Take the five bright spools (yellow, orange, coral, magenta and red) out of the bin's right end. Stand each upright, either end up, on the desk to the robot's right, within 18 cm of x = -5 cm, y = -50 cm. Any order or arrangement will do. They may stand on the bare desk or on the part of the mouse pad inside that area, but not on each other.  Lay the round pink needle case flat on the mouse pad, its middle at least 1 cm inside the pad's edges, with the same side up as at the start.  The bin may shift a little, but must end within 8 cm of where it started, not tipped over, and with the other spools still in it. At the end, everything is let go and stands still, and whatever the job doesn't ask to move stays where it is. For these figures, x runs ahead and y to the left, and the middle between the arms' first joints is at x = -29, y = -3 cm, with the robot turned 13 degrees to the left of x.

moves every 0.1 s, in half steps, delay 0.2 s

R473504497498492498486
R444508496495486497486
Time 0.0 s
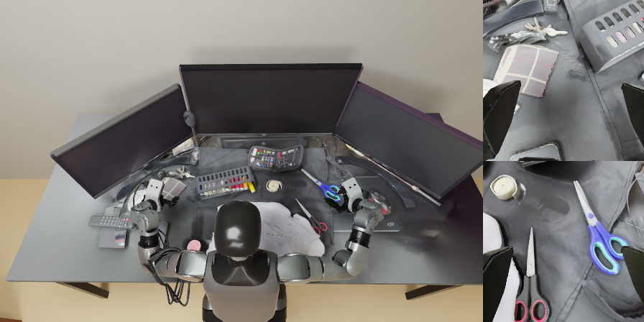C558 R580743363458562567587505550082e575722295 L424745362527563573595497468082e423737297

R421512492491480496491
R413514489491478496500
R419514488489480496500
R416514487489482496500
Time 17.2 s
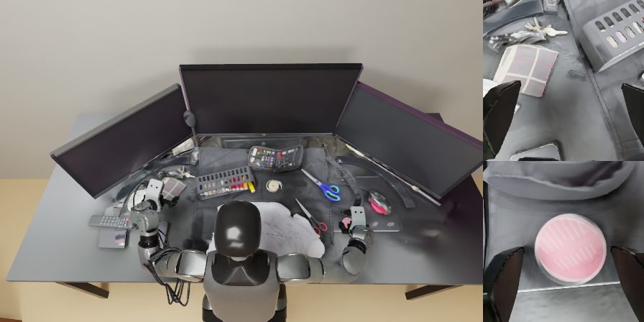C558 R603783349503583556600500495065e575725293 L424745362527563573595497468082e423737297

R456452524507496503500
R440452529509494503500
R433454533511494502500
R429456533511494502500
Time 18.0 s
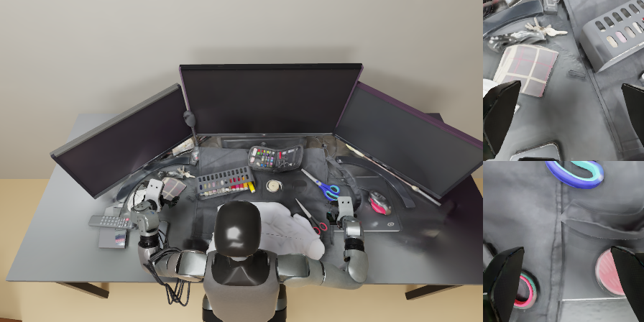C558 R586771356499579561600501501065e576722288 L424745362527563573595497468082e423737297

R424472528511492502464
R423474526511490502483
R421476525511490502494
R423478526511490502500
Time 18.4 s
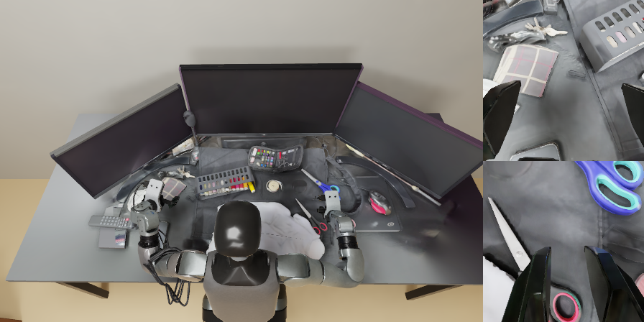C558 R573767361495576564600502506019e575724290 L424745362527563573595497468082e423737297

R421486523511488502500
R420492519511486502500
R420492519511486502500
R418492519513486502500
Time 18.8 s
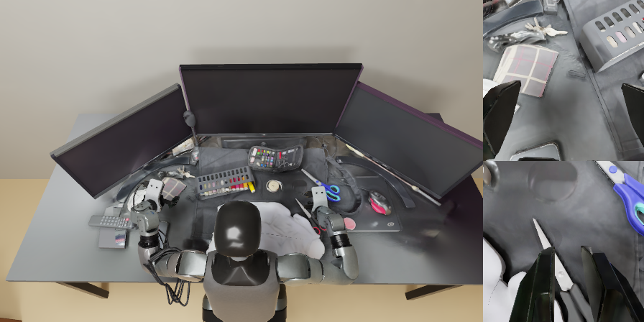C558 R560765365490572569599502512018e573728293 L424745362527563573595497468082e423737297

R416494519513486502500
R420494519513488502500
R420494521513490502500e467536528
R418494521512490500500e461536531
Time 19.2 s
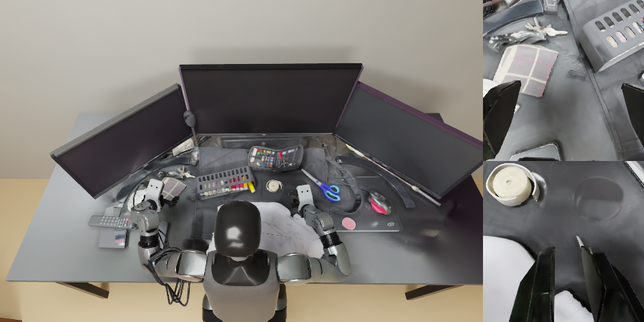C558 R546764368483567572598504520018e569734297 L424745362527563573595497468082e423737297

R422496518510490498500
R424500516509492496500
R419506515508492499500
R419506515508492499500
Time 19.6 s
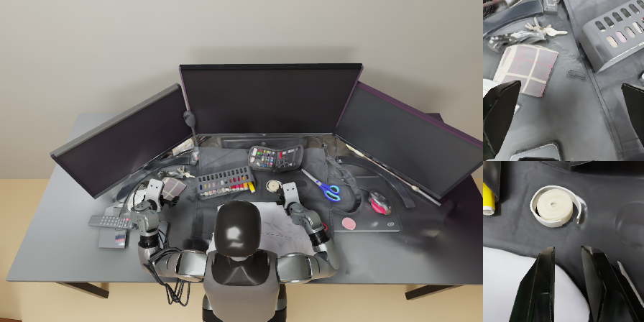C558 R533764372479563575597503525018e563739301 L424745362527563573595497468082e423737297

R428510515508494499500
R437514511506494499500
R445512508506496499500
R455506508506496499500
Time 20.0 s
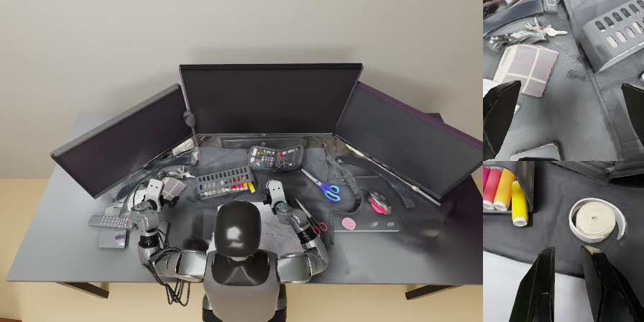C558 R520767374476561576596502528018e556743305 L424745362527563573595497468082e423737297

R459504508504496501500
R469500506
R472500505
R474498505
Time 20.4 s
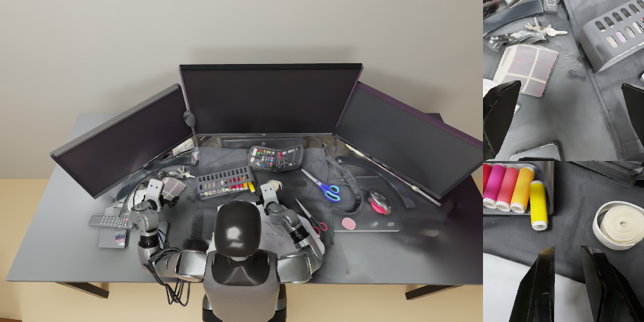C558 R515769375476560576596501530018e553744307 L424745362527563573595497468082e423737297

R474498505504496501500
R474496505504496501500
R472496505504496501500
R474496505
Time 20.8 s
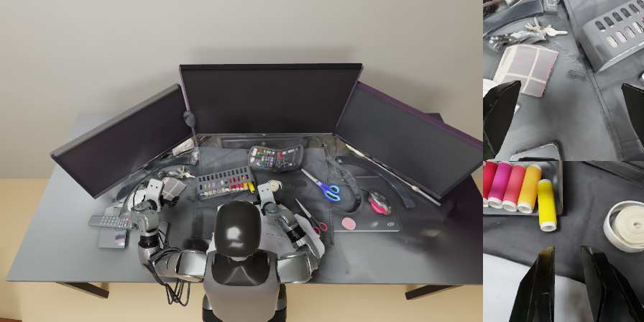C558 R513771375476560576596500530018e551745307 L424745362527563573595497468082e423737297

R480494504
R486492503
R486490501
R486488501
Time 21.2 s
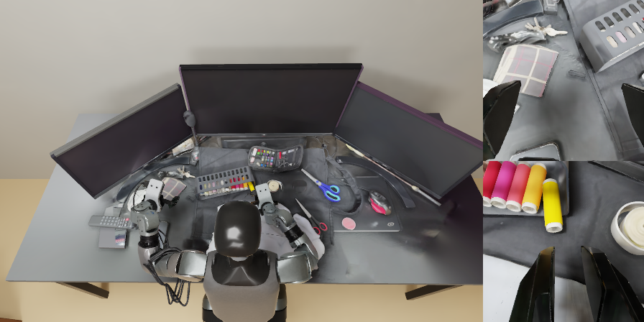C558 R511772375476560576595500530018e550745308 L424745362527563573595497468082e423737297

R486488501
R488490502
R494494501
hold
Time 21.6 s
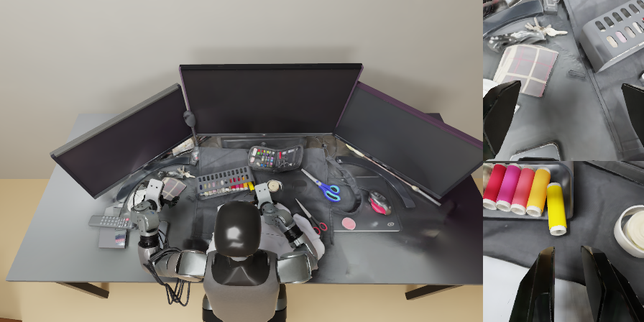C558 R510771376475559577595501531018e550745308 L424745362527563573595497468082e423737297

hold
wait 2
R486514523500492500506
R472526546500482500506
R476530547500484500500
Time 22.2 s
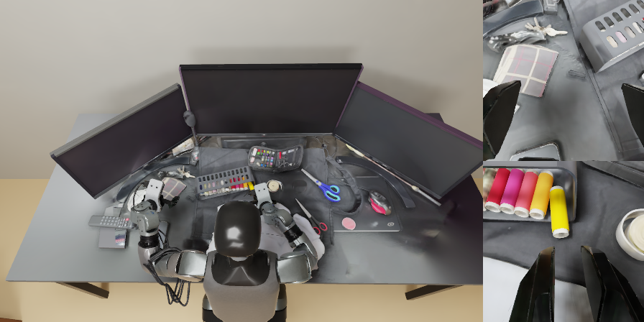C558 R508770376473558577595501533020e549745310 L424745362527563573595497468082e423737297

R488532533500492498500
R492530524
R495524519
R499522514
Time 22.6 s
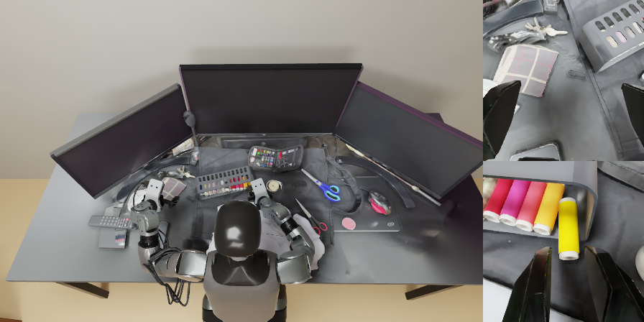C558 R505775383468559574592500539023e547743314 L424745362527563573595497468082e423737297

R500522510
R497522509
R499514506
R501506506
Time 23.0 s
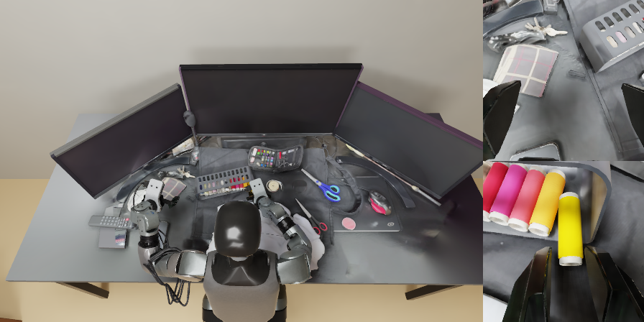C558 R504779385468559574592500539023e545743315 L424745362527563573595497468082e423737297

R501502504500500500477
R500502502500500500477
R500500500500500500485
R500500500500500500485
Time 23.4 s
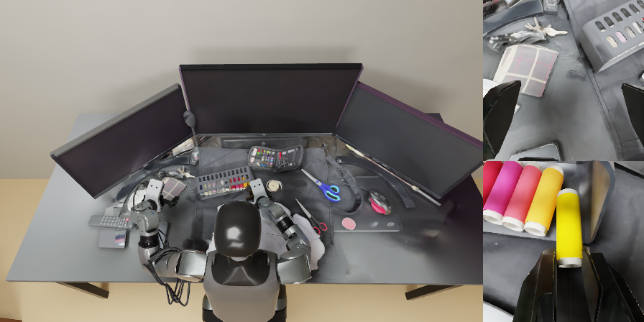C558 R504780385469558575592500539015e544743315 L424745362527563573595497468082e423737297

R500500500500500500485
R504496489
R508490478
R515484461
R520478456
R518478456
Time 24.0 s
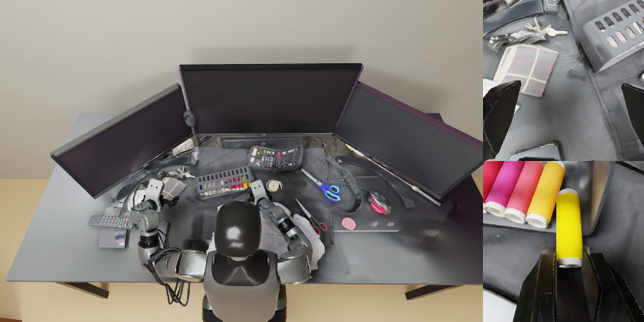C558 R506780382469559575592499539015e546744312 L424745362527563573595497468082e423737297

R509482472
R513468469
R519454460
R517462469
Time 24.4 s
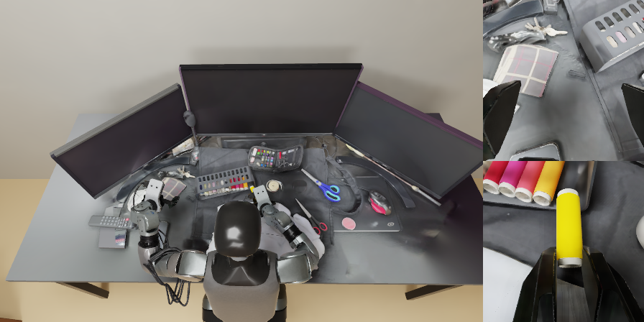C558 R508776376468558575592499539015e551745308 L424745362527563573595497468082e423737297

R505478485
R504494497
R506498499
R506500499
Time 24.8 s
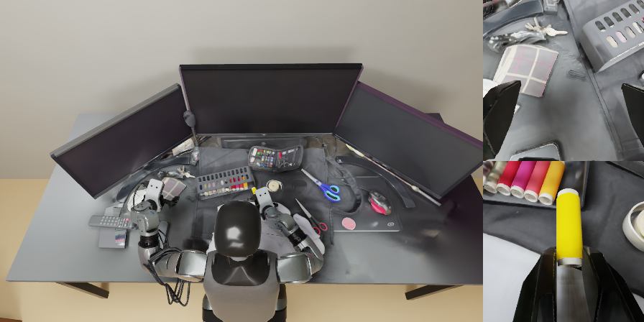C558 R510772372468558575592499540015e553745305 L424745362527563573595497468082e423737297

R504502499
hold
hold
hold
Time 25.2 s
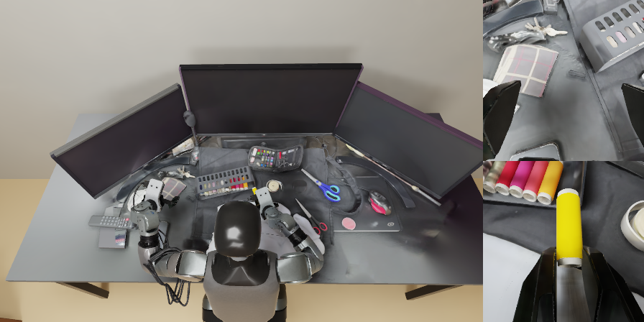C558 R510772372468558575592500539015e555743306 L424745362527563573595497468082e423737297

R526488497493494497490
R550476495488488492490
R567470490482482489490
R567468486480482489490
R567474486480486489490
R566478484479488487490
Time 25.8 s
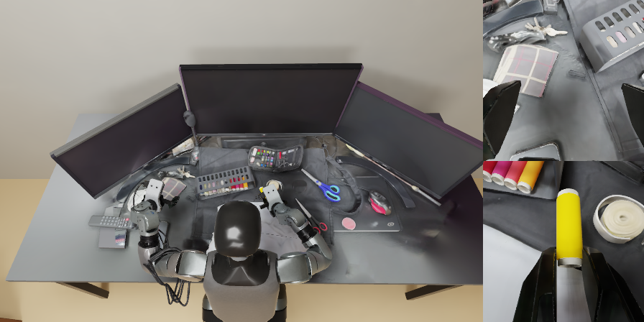C558 R522768371468567567589496546015e562737307 L424745362527563573595497468082e423737297

R570480481477490486490
R574484480477492484490
R575486478477494484490
R577490478479496484490
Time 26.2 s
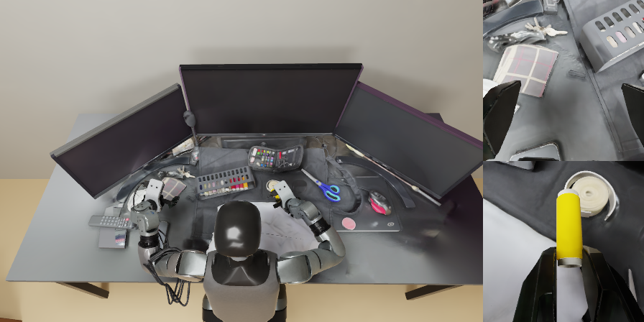C558 R532764368470576557585494552015e568728308 L424745362527563573595497468082e423737297

R577494478478496482490
R579494477478498482490
R583492477478498480490
R583494475480500479490
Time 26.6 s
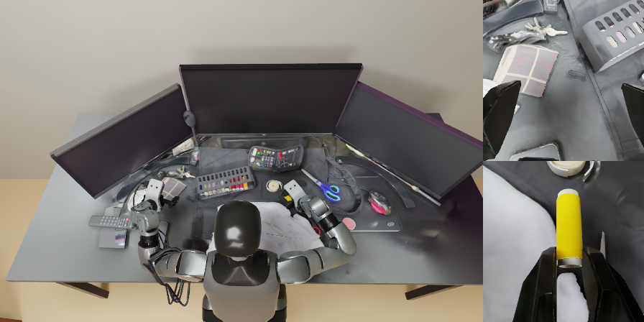C558 R546762363476587544581493558015e573717306 L424745362527563573595497468082e423737297

R583494477482500479490
R583494475480500477490
R583492477482500477490
R587492474482500477490
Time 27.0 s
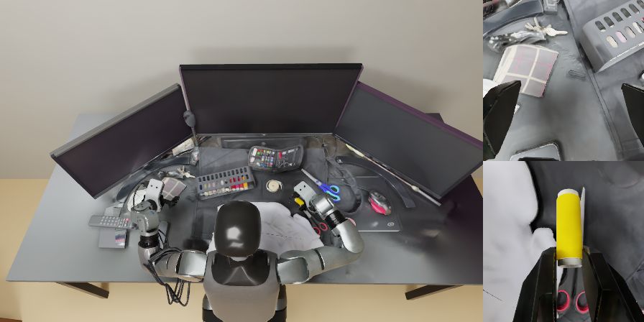C558 R558761357486594532579491561015e575709305 L424745362527563573595497468082e423737297

R590490471480502477490
R587488474482502477490
R588486470480502477490
R592486467480502477490
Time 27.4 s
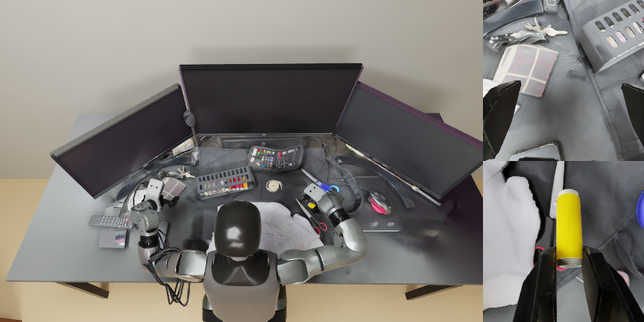C558 R569760353496598521577490563015e575704304 L424745362527563573595497468082e423737297

R590482469482502477490
R589486465480502477490
R591486461477500476490
R589486462480500477490
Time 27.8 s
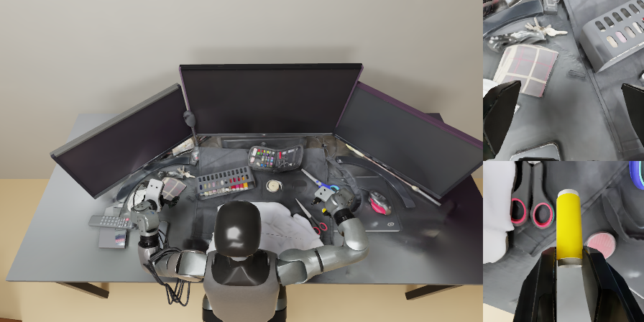C558 R583758347508599507574489566015e575701303 L424745362527563573595497468082e423737297

R588490458479500475490
R587494456477500476490
R585496454477500476490
R586500450475500476490
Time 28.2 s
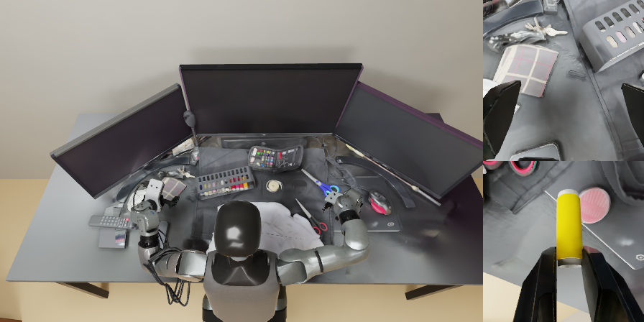C558 R596758341519598495571490570015e575701302 L424745362527563573595497468082e423737297

R581506445473496476490
R580508447475498476490
R577512445475496476490
R577514445475496476490
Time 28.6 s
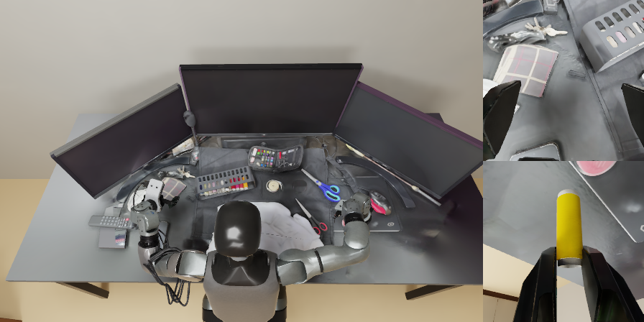C558 R607759332531593482567493574015e575702302 L424745362527563573595497468082e423737297

R577512443475496476490
R575516444475496476490
R574516446477496476490
R568514449478498478490
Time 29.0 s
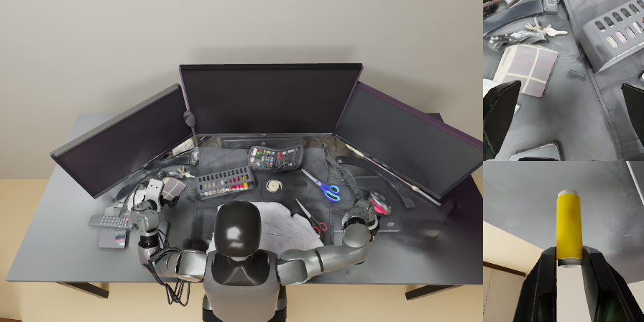C558 R617764325541586471563497578015e575706303 L424745362527563573595497468082e423737297

R557504457482500481490
R548504463487500482490
R543502466489500484490
R535504471489500486490
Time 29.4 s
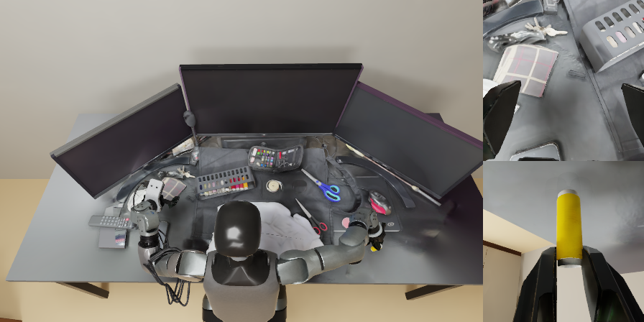C558 R624768319549580464560500580015e575711304 L424745362527563573595497468082e423737297

R532498474492502487490
R527498479494504489490
R523498482496504491490
R519500484497504492490
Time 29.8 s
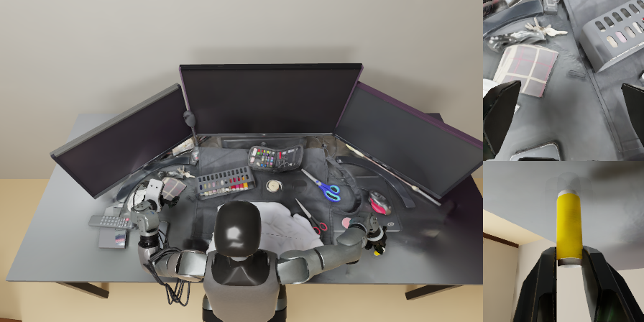C558 R627772317551577463558501581016e574714305 L424745362527563573595497468082e423737297

R521500482497504492490
R519500482497504492490
R519492482496504491490
R519486484496504491490
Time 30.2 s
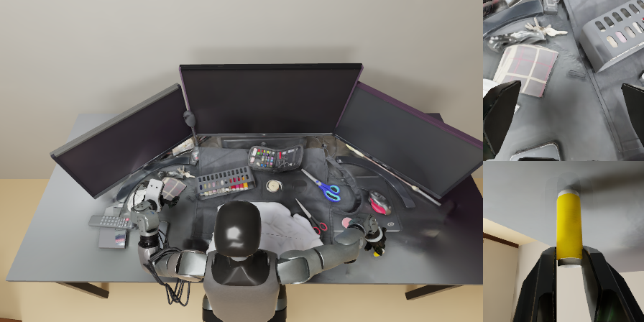C558 R627775317551577463558501581016e573717306 L424745362527563573595497468082e423737297

R518484485497504492490
R518484485497504492490
R518484485497504492490
R516486487497504492490
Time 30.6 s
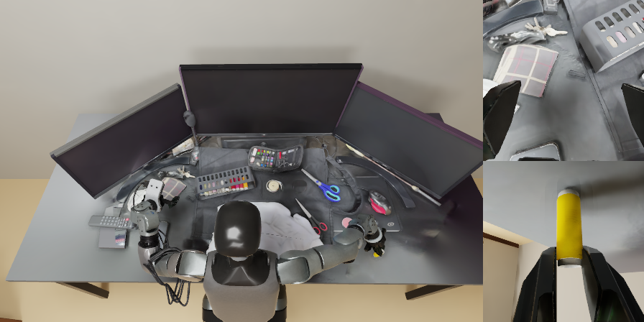C558 R627775317552577462558501581016e573718306 L424745362527563573595497468082e423737297

R510490490
R505496495
hold
hold
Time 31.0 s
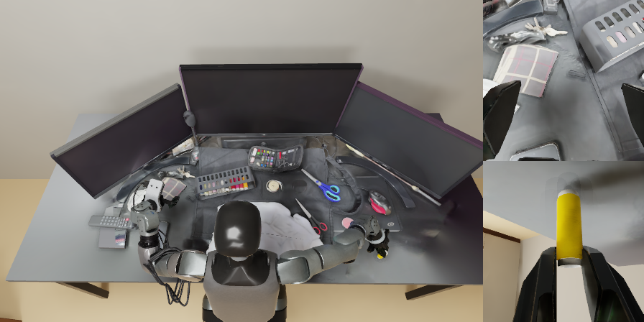C558 R629773315554575461559500580016e573718307 L424745362527563573595497468082e423737297

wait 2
R500508500
R500514500
R500514500
R502510500
R502506500
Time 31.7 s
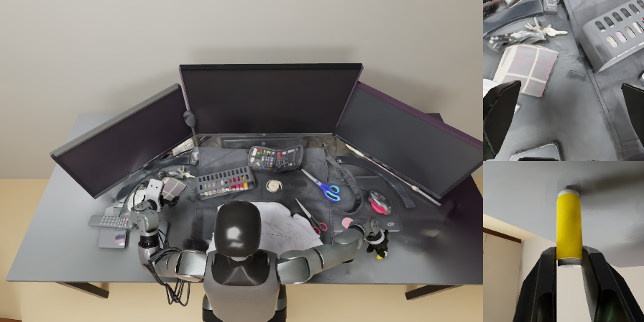C558 R629775315553575460560500580016e572719307 L424745362527563573595497468082e423737297

R500504502
R498502502500498500518
R498502502500498500518
R498502502500498500516
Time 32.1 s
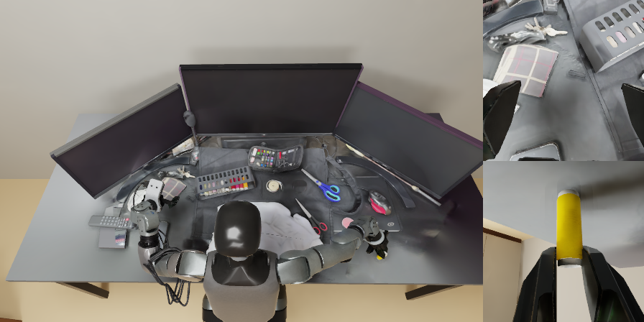C558 R629775315554574460560500580017e572720308 L424745362527563573595497468082e423737297

hold
hold
hold
hold
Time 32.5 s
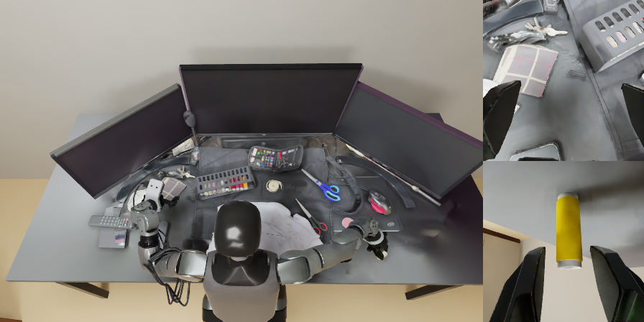C558 R629775315554574460559500580033e572720307 L424745362527563573595497468082e423737297

R494498503500500502500
R489494508
R465484523507504507500
R448474536514508512500
R444474541517508515500
R435480544522508520500
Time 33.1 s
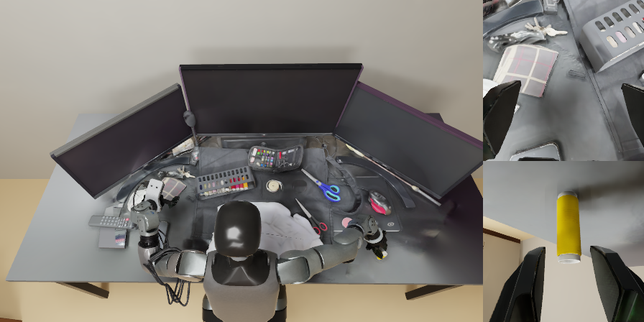C558 R626772318552576462561498579033e573716306 L424745362527563573595497468082e423737297

R431478547525510524500
R435478544524510522500
R431480547527510524500
R427478548531512525500
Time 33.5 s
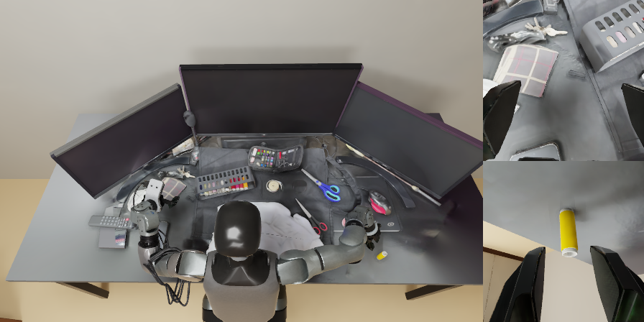C558 R616768324542585468565496576033e575709304 L424745362527563573595497468082e423737297

R437480544528508521500
R431484547529508523491
R426486550531506523491
R432486549528506521494
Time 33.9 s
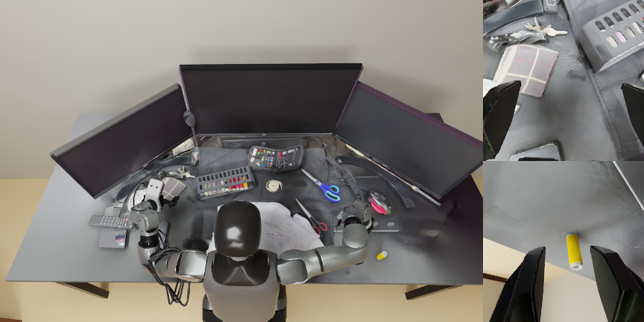C558 R607765329530593478571494570030e576704302 L424745362527563573595497468082e423737297

R428488550530504519500
R424490550530506521500
R422490551532504521500
R420492551530504519500
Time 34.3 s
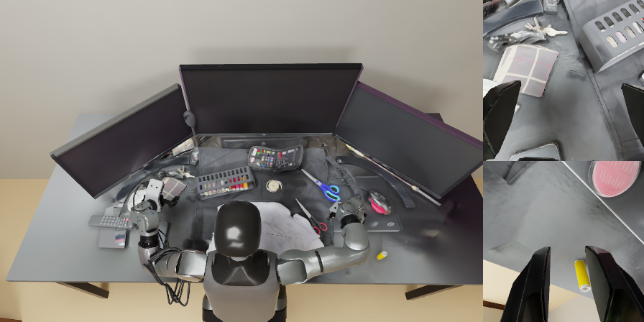C558 R596764336519598492575491566025e576702301 L424745362527563573595497468082e423737297

R416494552532502519500
R418494552530502519500
R414496550530502521500
R410494553530502521500
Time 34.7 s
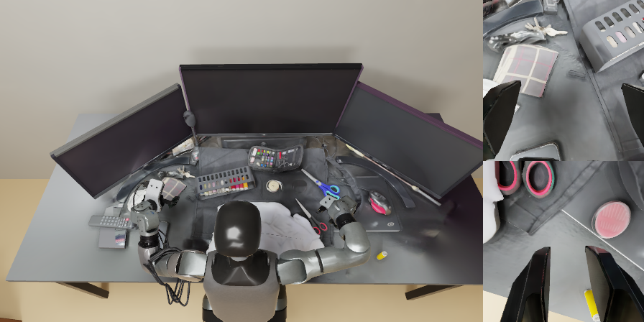C558 R584764342510599506578488561025e576703301 L424745362527563573595497468082e423737297

R414494550530502519500
R414492552530502519500
R414490552530502521500
R416486552530500521500
